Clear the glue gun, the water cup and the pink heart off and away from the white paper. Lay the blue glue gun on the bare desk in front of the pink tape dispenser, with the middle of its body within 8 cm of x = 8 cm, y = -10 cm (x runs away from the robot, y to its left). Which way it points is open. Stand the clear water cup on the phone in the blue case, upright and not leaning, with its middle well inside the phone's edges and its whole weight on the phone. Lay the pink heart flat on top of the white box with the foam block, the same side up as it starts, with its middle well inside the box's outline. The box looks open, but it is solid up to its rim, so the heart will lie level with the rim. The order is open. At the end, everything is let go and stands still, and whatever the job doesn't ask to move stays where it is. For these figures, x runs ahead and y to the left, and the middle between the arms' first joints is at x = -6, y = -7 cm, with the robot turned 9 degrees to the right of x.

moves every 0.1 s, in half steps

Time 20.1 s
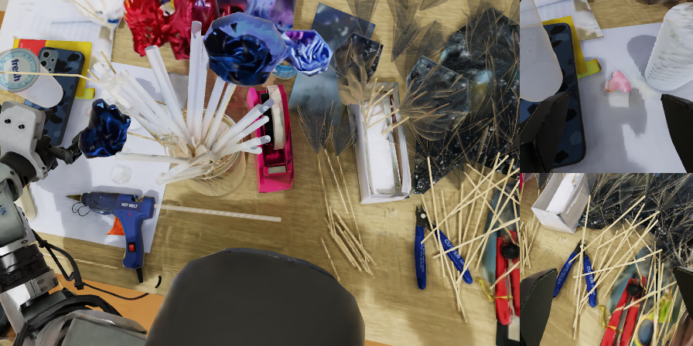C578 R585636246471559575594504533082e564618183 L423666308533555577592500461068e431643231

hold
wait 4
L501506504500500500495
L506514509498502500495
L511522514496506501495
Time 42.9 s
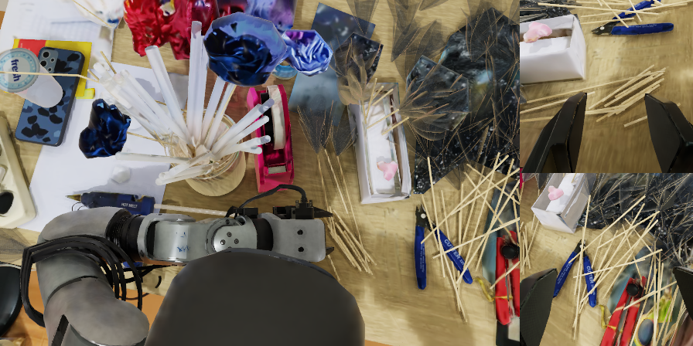C578 R585636246471559575594504533082e564618183 L524661261585552509500517401042e438637256

L480506484500508502500
L479506488498508502500
L474508491499508504500
L465510491499508506500
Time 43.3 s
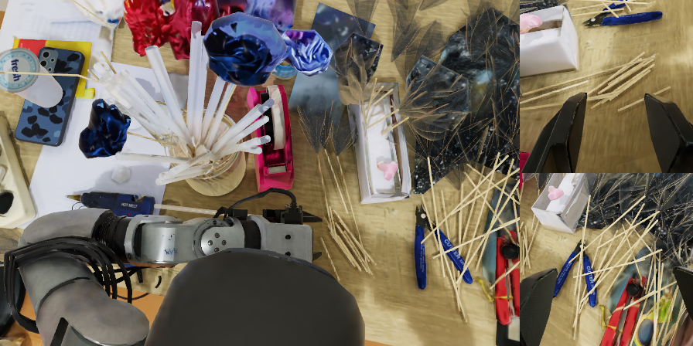C578 R585636246471559575594504533082e564618183 L519662259584554505495517402042e434635255

L467508490499508506500
L467508490499508504500
L467508490497508505500
L474506493499506504500
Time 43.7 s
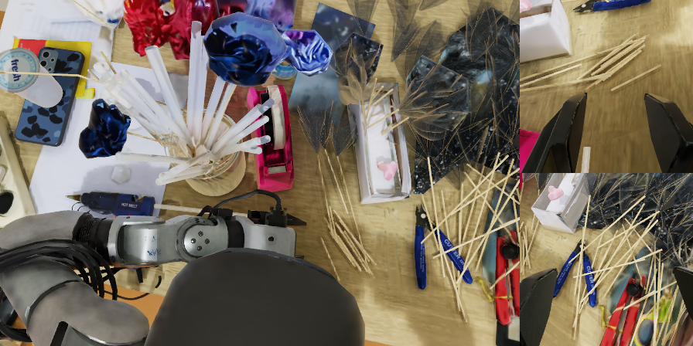C578 R585636246471559575594504533082e564618183 L514664258582557501489517402042e429630254

L476504495499506504500
L471504496499506504500
L465508499497506507500
L465506499497506507500
